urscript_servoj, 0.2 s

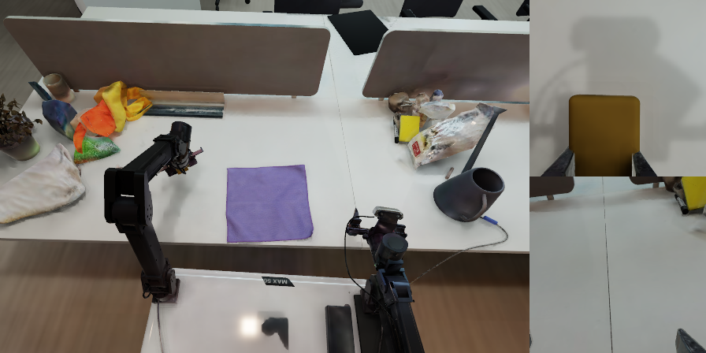R joints 2 3 2 -12 5 7, 240 -307 110, 96 -3 -29, -6 -99 -8, 88. L joints -4 104 74 -38 -15 -34, 409 336 71, 33 24 -91, 58 -81 -1, 34. Camera -151 32 926, 53 0 -85, 4 -100 2
servoj([0.0309, 0.0609, 0.0285, -0.2139, 0.0798, 0.1220]) # right
rq_move(1) # right
servoj([-0.0679, 1.8089, 1.2843, -0.6656, -0.2671, -0.6015]) # left
rq_move(159) # left

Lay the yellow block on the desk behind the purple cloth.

servoj([-0.1488, 1.8827, 1.3581, -0.6879, -0.2924, -0.6446]) # left
rq_move(255) # left
